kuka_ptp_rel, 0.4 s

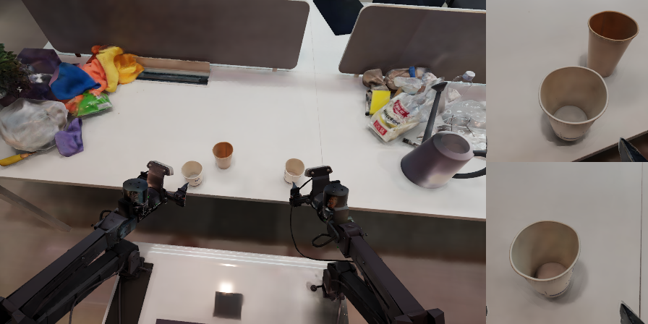R joints 15 49 17 4 -2 0, 290 -218 108, 82 26 -50, 29 -96 -2, 88. L joints -19 35 13 -5 0 1, 254 211 115, 82 -31 -47, -35 -94 2, 88. Camera -124 -31 871, 53 3 -85, 9 -100 2

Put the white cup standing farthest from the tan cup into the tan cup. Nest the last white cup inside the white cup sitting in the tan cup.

R: PTP_REL {A1 1.04, A2 3.39, A3 2.73, A4 -1.02, A5 -0.02, A6 -0.33}
L: PTP_REL {A1 -1.61, A2 4.49, A3 2.06, A4 0.12, A5 0.77, A6 0.67}
